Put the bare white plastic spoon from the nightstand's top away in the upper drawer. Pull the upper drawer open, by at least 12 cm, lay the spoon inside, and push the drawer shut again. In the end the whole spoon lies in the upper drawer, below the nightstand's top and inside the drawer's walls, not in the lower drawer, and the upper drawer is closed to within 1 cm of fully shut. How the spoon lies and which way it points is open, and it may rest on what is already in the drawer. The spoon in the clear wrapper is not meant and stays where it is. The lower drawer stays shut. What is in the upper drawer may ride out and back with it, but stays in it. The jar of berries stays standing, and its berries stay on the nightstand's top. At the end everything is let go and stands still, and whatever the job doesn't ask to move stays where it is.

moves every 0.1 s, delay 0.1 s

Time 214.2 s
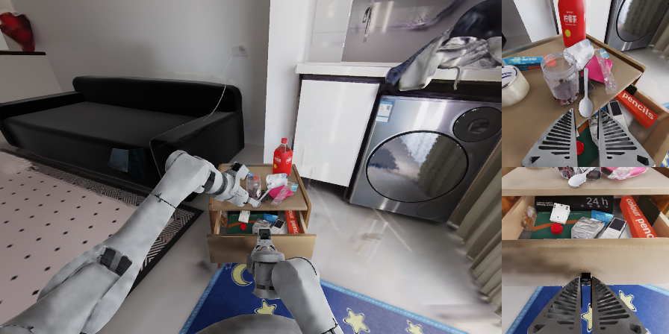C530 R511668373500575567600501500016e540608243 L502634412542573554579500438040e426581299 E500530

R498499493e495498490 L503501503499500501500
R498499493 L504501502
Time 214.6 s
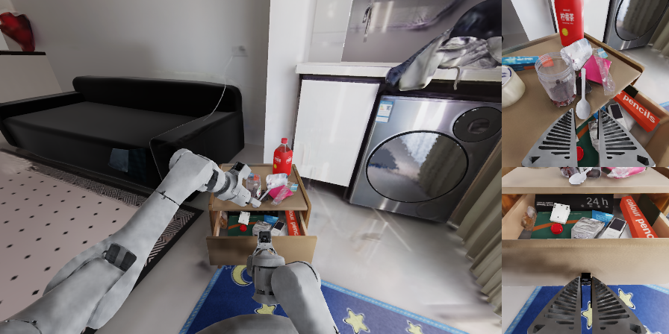C530 R511668371500575567600500500016e539608240 L504635412543573553578500437040e427580300 E500530

R498499499 L497500502e497495503
R498499499 L495499504
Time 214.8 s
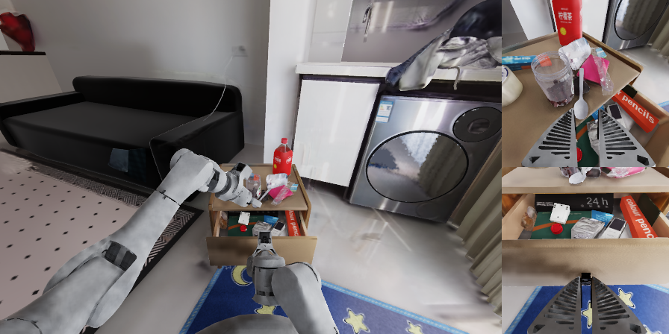C530 R511668371500575567600500500016e539608240 L505635412543574553578500437040e427580301 E500530

R499499499 L496499503
L497499502
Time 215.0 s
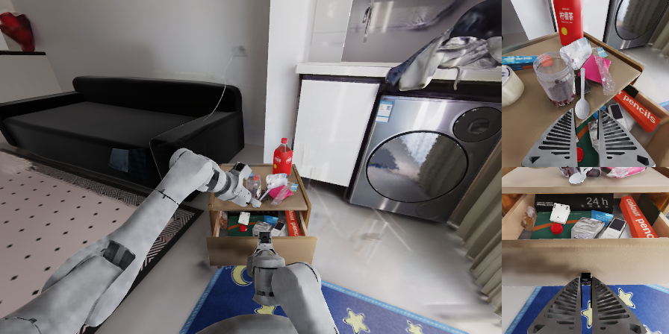C530 R511668371500575567600500500016e539608240 L504635412542574553578500438040e427579301 E500530

L497499502
L498499502
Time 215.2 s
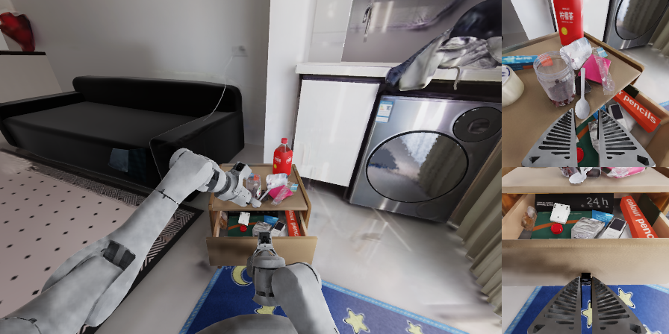C530 R511668371500575567600500500016e539608240 L504635412542574553578500438040e427579301 E500530

L499499501
hold
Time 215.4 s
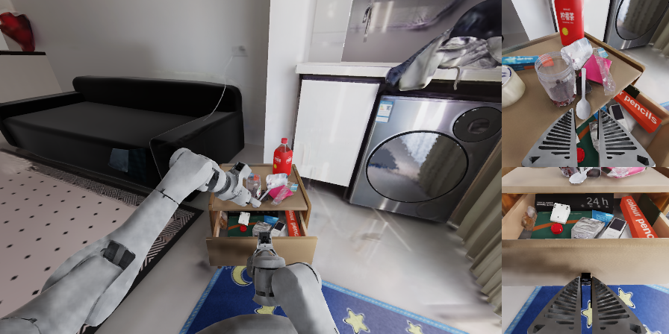C530 R511668371500575566600500500016e539608240 L504635412542574553578500438040e427579301 E500530

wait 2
L500502501
L500504503499500500500
